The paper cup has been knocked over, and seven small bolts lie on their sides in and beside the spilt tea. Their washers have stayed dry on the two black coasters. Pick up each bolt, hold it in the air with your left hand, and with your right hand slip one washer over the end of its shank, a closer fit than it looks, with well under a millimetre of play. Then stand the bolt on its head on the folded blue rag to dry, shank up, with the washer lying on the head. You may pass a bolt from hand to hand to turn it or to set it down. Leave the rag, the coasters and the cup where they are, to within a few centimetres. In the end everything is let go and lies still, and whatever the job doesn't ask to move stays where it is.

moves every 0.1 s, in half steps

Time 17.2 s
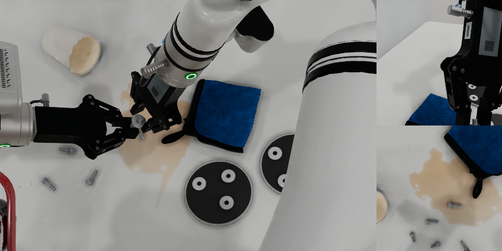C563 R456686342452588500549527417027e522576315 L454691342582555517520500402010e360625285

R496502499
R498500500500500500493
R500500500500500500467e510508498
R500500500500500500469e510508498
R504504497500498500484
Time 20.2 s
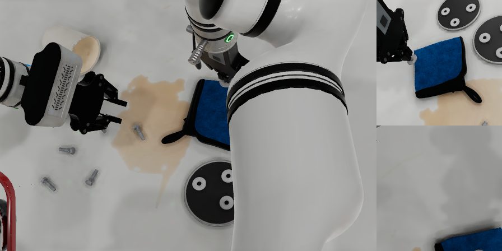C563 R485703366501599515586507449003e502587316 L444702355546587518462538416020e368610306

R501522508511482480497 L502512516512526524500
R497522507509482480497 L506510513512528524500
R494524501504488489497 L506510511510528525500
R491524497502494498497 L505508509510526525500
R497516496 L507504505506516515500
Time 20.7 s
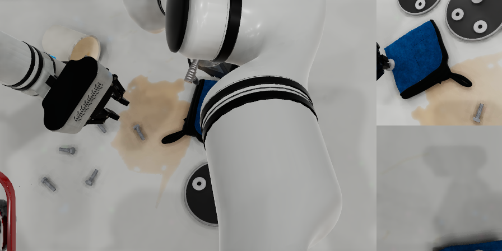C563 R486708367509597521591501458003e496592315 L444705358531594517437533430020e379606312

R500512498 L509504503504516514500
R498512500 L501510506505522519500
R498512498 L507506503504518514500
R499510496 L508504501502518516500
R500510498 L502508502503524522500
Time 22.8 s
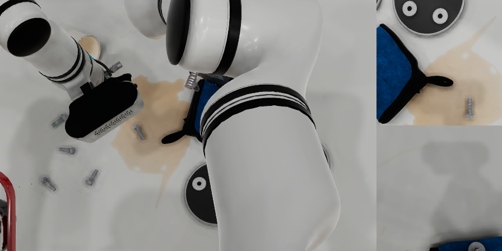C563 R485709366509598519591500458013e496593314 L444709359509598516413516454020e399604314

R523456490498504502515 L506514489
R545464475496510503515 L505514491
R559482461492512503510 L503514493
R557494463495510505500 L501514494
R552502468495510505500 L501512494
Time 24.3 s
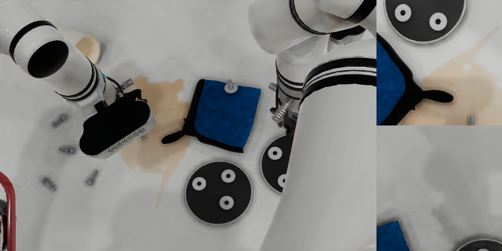C563 R512713343501600503580501440027e521585315 L446716357509598516413515454020e404607312

R509516491494504503500 L502504502
R507514493496506501500 L502504500502500500500
R507516495 L504508499
R502516498 L500510500
R502514498 L498512500
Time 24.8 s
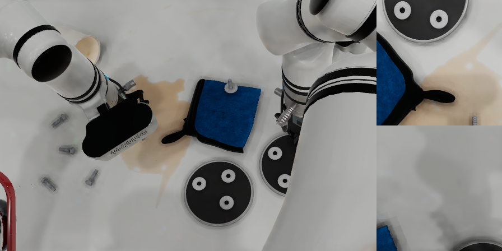C563 R513716342500600500578500437027e522589314 L447718357509598517412516455020e405608311

R500508498 L502508498
L502504498
L501502496
L501502496
L499502496
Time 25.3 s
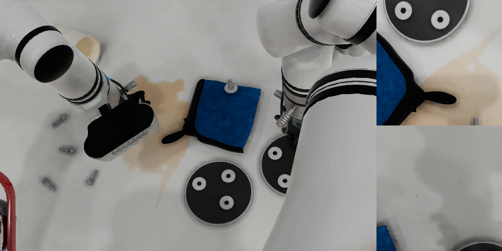C563 R513717342500600500578500437027e522590314 L447718357509598517412516454020e405608311

hold
hold
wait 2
R500502500 L498502498
R500504500 L498504498
R500502500500500502486 L498504498500498500481
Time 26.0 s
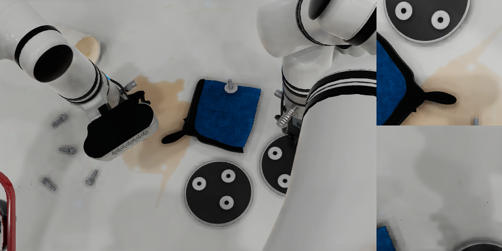C563 R513717342500600500578500437027e522590314 L447718357510598517413516454019e405608311

R500502500500500502486 L498504498500500500481
R502502498500500500490 L500502500500500500491
R502500500500500498494 L500500500500498500491
R502500500500500498494 L500500498500500500491
R502500500500498500494 L500500498
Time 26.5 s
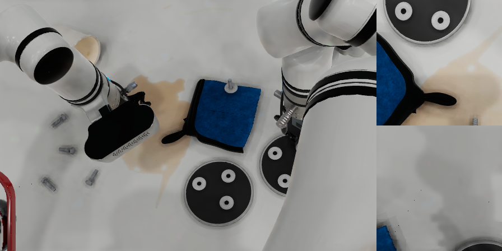C563 R512718342500600500578500437020e522590314 L447718357510598517413516454010e404608311

R502500500500498500504
hold
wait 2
R490472500499504504500 L499480496498492488491
R476442500498506510500 L503458493498486476491
R459428510500506512500 L496452499500486474491
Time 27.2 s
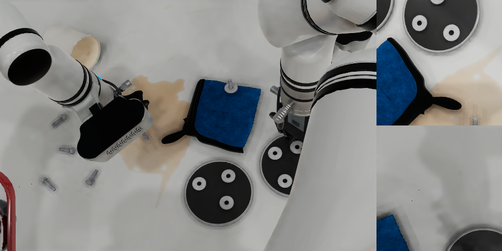C563 R509711341496600498577502436020e524585314 L449714355519597516418525449010e395607313

R456434515502506510500 L492460499501486478491
R449438510502506510500 L499464492499486478491
R467460507501504506500 L501476496500492486491
R463462510501504508500 L501478492498492486491
R448454506500504510500 L507472483497490480491
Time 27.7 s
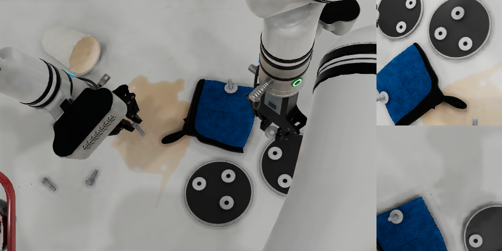C563 R500700342489599498573507432020e524575314 L449706352533593517429536440010e380605312

R438448507500506510500 L509466480497488478491
R434446508500506512500 L507462477494484475491
R428444507500506514500 L512456472493482467491
R432448508498508516500 L509456468491482465491
R436454508498508516500 L507454467489482467491
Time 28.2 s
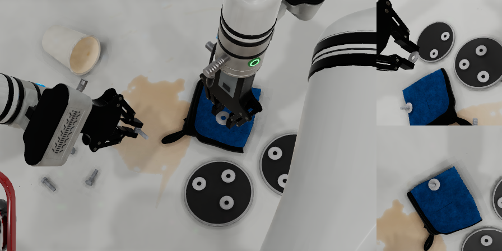C563 R484687343477597498568514428020e523568314 L453696344554582517449548429010e364607306

R444462507498510514500 L505460477487484470491e448504465
R446466504498508514500 L502468488487486470491
R450470504498508514500 L498482500463456467491
R456474503498508514500 L498496500434430464491
R460478502498508516500 L502500498424426463491
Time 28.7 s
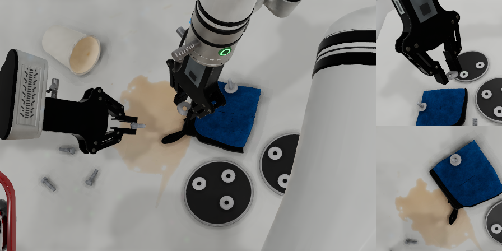C563 R472680343466594498560521423020e524567313 L453690343571569516494528404010e356612297

R464482502498510516500 L503502493421428462491
R468488503498510514500 L503500495454460479491
R468488503498510514500 L503502495487490494491
R470492503498508514500 L506496499
R474494502500508514500 L506496501
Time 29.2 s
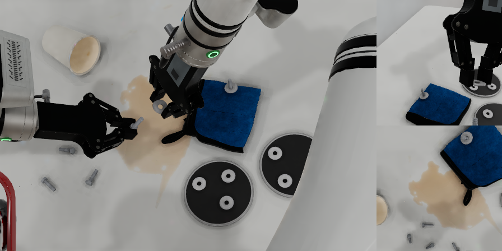C563 R464678343454589499552526419020e527569313 L453691342575564516520501402010e356616293

R478500503499506508500 L504496501
R482502501 L504496501
R484500502 L502496502
R486502500 L502498502
R486506502
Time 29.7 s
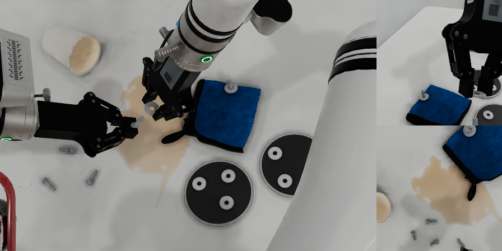C563 R462679343452588500550527417020e527571313 L454690342575564516520501402010e356616293

R486510500
R486508500
R490504502
R494500503
R497498505
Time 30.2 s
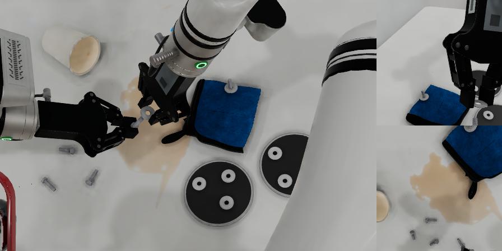C563 R460681342452588500550526417020e526572313 L454690342575564516520501402010e356616293

R497498505
R497498505
R496498503
R496498503
hold
hold
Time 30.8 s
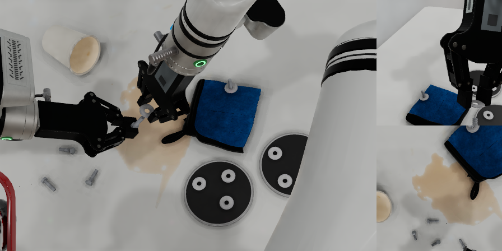C563 R460680343452588500550527417020e526572314 L454690342575564516520501402010e356616293

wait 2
R493510495
R489518492
R491518491
R495514493
R497512496
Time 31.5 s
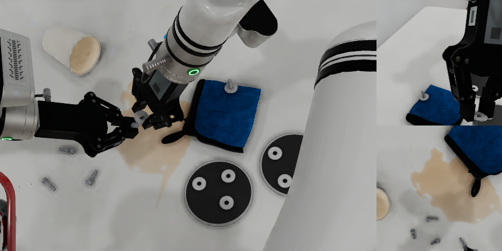C563 R457683342452588500550527418020e525574314 L454690342575564516520501402010e356616293

R498508500
R499506508
R503506504
R505508495
R504506497
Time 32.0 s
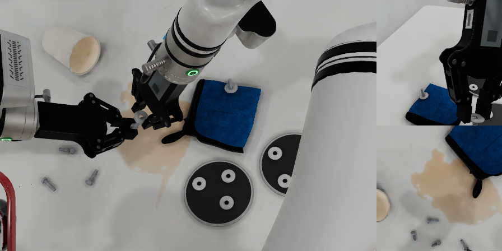C563 R457684343452588500549527417020e524575314 L454691342575564515520501402010e356616293

R502506502 L502496502
R500504500 L502496502
R497504496
L498504498
L498504498
